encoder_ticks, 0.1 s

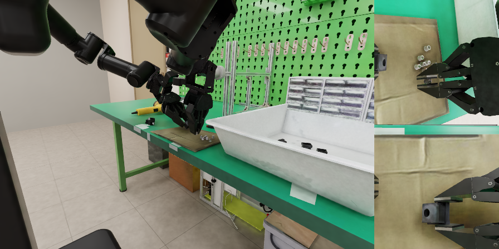R joints -47 -39 75 -101 9 56 66, 436 -151 45, 0 15 -99, 100 0 0, 7. L joints -50 29 -84 -78 29 10 -29, 464 -54 49, 12 -76 -63, -98 -1 -17, 24. Camera -11 -660 255, 60 75 -27, 78 -63 0
1510,1609,2896,894,2151,2686,2797,7,1475,2373,1089,1160,2379,2166,1714,24

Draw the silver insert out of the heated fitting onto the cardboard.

1524,1622,2901,923,2154,2669,2778,0,1487,2350,1085,1199,2369,2144,1716,0
